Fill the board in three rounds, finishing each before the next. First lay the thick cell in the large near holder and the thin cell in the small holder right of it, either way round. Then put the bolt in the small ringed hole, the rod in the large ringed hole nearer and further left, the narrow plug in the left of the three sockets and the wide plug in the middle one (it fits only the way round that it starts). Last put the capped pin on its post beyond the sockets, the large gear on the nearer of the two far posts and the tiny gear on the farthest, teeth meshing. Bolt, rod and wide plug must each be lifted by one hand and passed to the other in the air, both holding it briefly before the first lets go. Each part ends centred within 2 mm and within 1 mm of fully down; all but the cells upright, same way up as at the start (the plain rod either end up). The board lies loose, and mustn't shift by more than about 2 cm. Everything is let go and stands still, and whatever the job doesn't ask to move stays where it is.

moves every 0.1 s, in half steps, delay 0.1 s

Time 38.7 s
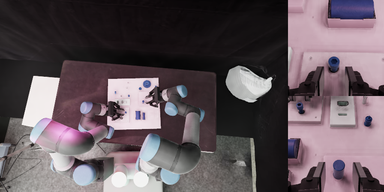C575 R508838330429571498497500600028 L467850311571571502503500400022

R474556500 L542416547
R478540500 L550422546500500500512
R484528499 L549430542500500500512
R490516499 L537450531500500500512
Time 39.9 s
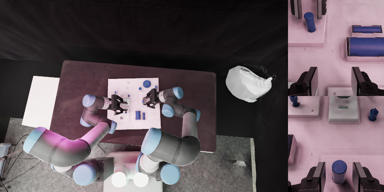C575 R504846330429570498497500600028 L474836318571571502503500400034

hold
hold
hold
R502500502500500500472
R502500502500500500472
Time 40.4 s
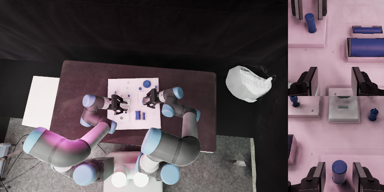C575 R504846330429570498497500600028 L474836318571571502503500400034

R502500502500500500472
hold
R502498502500500498485
R502500502500500498486
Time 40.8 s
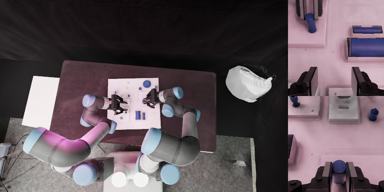C575 R504846330429570498497500600014 L474836318571571502503500400034

R502500502500500498486
R500500500500500500486
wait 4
R500494500
R500490500
R500476500
R500462500
R492448497
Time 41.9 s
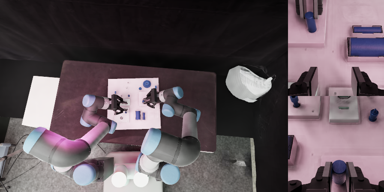C575 R504845330429571497496500600014 L474836318571571502503500400034

R483436493
R452442478
R423452462
R393466446
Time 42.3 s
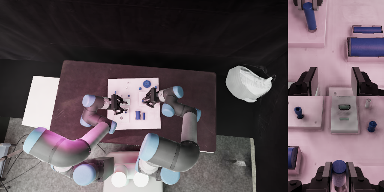C575 R502839329429571497497500600014 L474836318571571502503500400034

R372480434
R383488439
R397494446
R431496461
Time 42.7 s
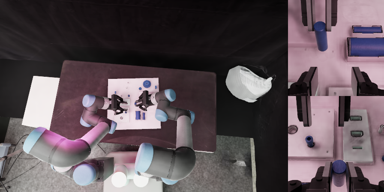C575 R489836323429571498497500600014 L474836318571571502503500400034

R456498473
R475498484
R487498491
R492498495
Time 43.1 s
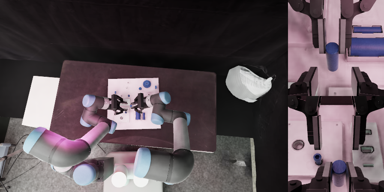C575 R483836319429571498497500600014 L474836318571571502503500400034

R496498496
R496500496
hold
hold
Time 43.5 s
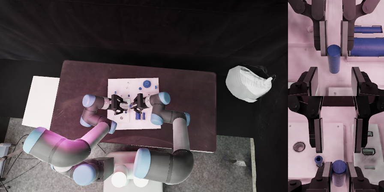C575 R482835319429571498497500600014 L474836318571571502503500400034

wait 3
L504502500
L510506499
L518512501
L524520500
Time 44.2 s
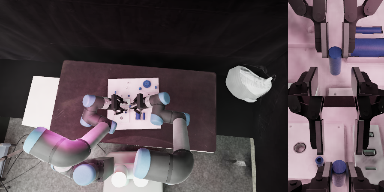C575 R482835319429570497497500600014 L474836318571570502503500400034

L526522500
L526522502
L520516500
L514512501
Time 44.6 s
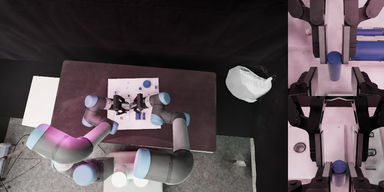C575 R482835319429570497497500600014 L477839318571570502503500400034

L510508501
L506504502
L504502502
hold
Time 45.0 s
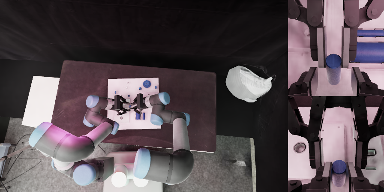C575 R482835319429570497497500600014 L478840318571570502503500400034

hold
hold
L500500502500500500466
L500500502500500500466
L500500500500500500466
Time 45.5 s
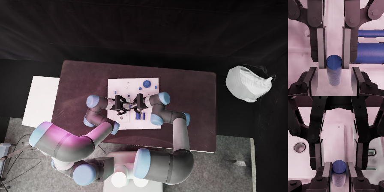C575 R482835319429570497497500600014 L479840318571571502503500400034

hold
L498500500500500500480
L498500500500500500486
L498500500500500500486
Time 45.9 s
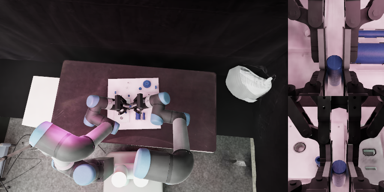C575 R482836319429570497497500600014 L479840318571571502503500400014

L498500500500500500486
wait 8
R500500500500500500517
R500500500500500500517
R500500500500500500517
R500500500500500500517
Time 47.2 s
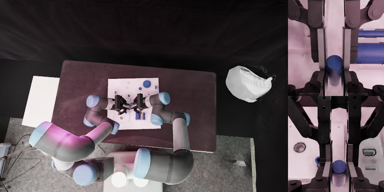C575 R482835319429570497497500600017 L479840318571571502503500400014

R500500500500500500511
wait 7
R506494500
R512488501
R530476504 L498500496
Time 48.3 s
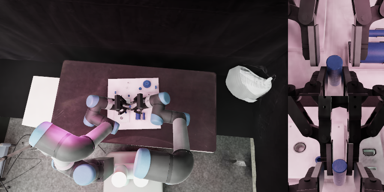C575 R482835319429570497497500600031 L478840318571571502503500400014

R547466508 L493500491
R568468519 L471504468
R585474529 L450508446
R595486539 L423512420
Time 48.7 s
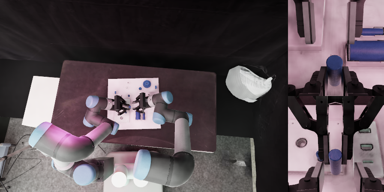C575 R487833319429570497497501600031 L477840317571571502503500400014

R602496546 L404516399
R590500541 L410524407
R575504536 L423532418
R552502524 L447532444
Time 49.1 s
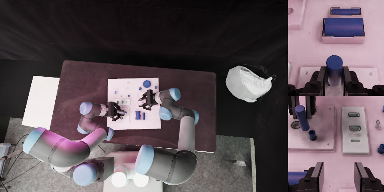C575 R498832324429570497497500600031 L467842307571571502503500400014

R531502516 L467530464
R517502509 L482522481
R508500503 L491516491
R504500502 L496510494
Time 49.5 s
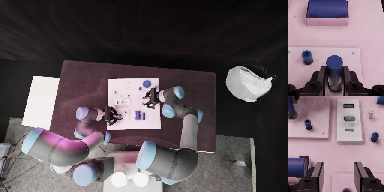C575 R503832327429570497497500600031 L462846301571571502503500400014

L498506496
L500504498
hold
hold
